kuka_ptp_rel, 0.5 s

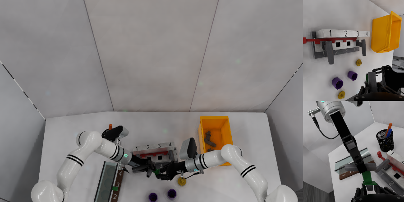R joints 46 94 -119 -58 -70 -64 131, 357 10 174, -4 78 -63, 85 -31 -43, 27. L joints -59 -83 122 53 66 77 161, 367 51 213, -12 -64 -76, 4 -77 64, 18. Camera 56 58 1359, 48 -2 -88, -3 -100 0

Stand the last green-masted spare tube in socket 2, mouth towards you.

R: PTP_REL {A1 -2.63, A2 -8.88, A3 -3.13, A4 -13.11, A5 -4.69, A6 -0.92, A7 7.76}
R: GRIP(37.6)
L: PTP_REL {A1 -4.75, A2 2.63, A3 4.90, A4 11.81, A5 8.55, A6 -8.35, A7 -16.19}
L: GRIP(0.0)
